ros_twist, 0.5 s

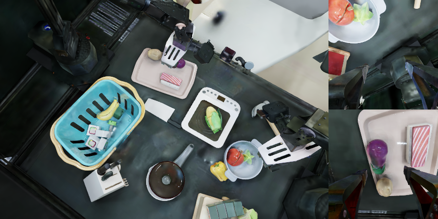R -177 -173 69, -3 -3 -100, 100 8 -3, 56. L -31 257 163, 8 29 -95, -79 60 11, 60. Camera 160 6 757, -23 -15 -96, -55 84 0

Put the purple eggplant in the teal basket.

right_twist: {linear: {x: -0.008, y: 0.002, z: -0.004}, angular: {x: 0.00, y: -0.02, z: -0.01}}
right_gripper: {position: 0.057}
left_twist: {linear: {x: 0.000, y: 0.000, z: 0.000}, angular: {x: 0.00, y: 0.00, z: 0.00}}
left_gripper: {position: 0.061}
